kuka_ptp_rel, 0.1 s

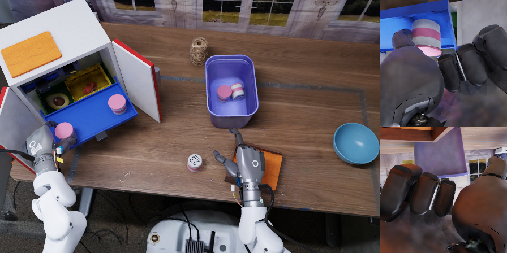R joints -62 -36 -53 -116 -36 -36 -42, 471 -8 112, 65 50 -57, -76 49 -43, 76, tips -67 -120 237, -65 -208 236, -22 -139 132, -6 -145 127, 10 -152 120. L joints 92 26 -22 -139 41 48 -13, 424 487 176, 50 -12 -86, 40 91 10, 48, tips -56 140 223, -58 201 224, -24 151 121, -4 154 117, 18 153 117. Camera 25 59 1118, 44 5 -90, 11 -99 0

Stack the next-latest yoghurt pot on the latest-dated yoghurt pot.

R: GRIP(77.3)
L: PTP_REL {A1 -0.16, A2 0.97, A3 -0.69, A4 -1.65, A5 0.24, A6 1.76, A7 -2.08}
L: GRIP(0.0)
